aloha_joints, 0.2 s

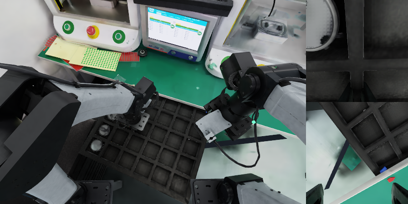R joints 7 74 52 -67 2 -115, 200 -213 96, 2 -4 -100, 85 53 0, 73. L joints -35 108 53 -35 -1 -10, 240 66 -39, 1 2 -100, -42 -91 -2, 11. Camera 53 0 561, 43 -1 -90, -1 -100 0
[-0.614, 1.885, 0.922, -0.611, -0.023, -0.183, 0.11, 0.115, 1.291, 0.913, -1.178, 0.037, -2.012, 0.74]

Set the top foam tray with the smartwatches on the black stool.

[-0.656, 1.928, 0.948, -0.620, -0.012, -0.234, 0.00, 0.115, 1.291, 0.913, -1.178, 0.037, -2.012, 0.75]
